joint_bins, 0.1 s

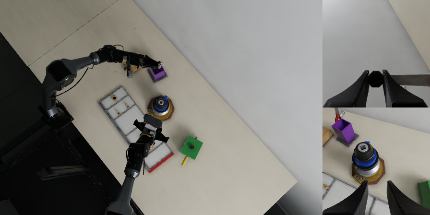R joints 38 93 -66 -22 28 29, 367 -62 213, 61 26 -75, 39 -92 0, 27. L joints 2 120 -78 72 -56 48, 529 159 222, 63 -76 -15, 1 20 -98, 20. Camera 278 -204 1387, 12 16 -98, 79 -61 0

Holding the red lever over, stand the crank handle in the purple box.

128 128 128 128 128 128 72 128 128 128 128 128 128 24
